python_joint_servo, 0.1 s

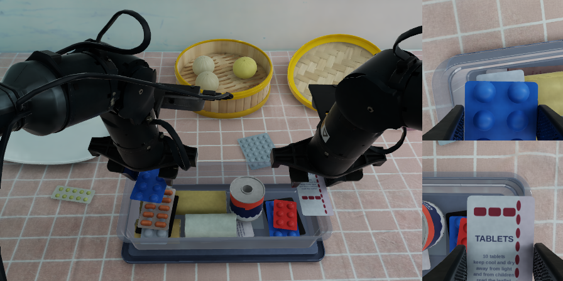R joints 32 99 -72 -9 53 37, 336 -117 109, 27 2 -96, 1 -100 -2, 43. L joints -30 102 -76 6 54 -23, 353 120 101, 24 -4 -97, -17 -99 0, 46. Camera 19 40 526, 69 -2 -73, -2 -100 0
right.servo_j([0.557, 1.722, -1.255, -0.149, 0.926, 0.647])
right.gripper.move(0.043)
left.servo_j([-0.524, 1.776, -1.330, 0.104, 0.942, -0.401])
left.gripper.move(0.046)

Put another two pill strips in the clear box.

right.servo_j([0.641, 1.820, -1.250, -0.190, 0.864, 0.793])
right.gripper.move(0.000)
left.servo_j([-0.565, 1.760, -1.188, 0.131, 0.816, -0.495])
left.gripper.move(0.000)
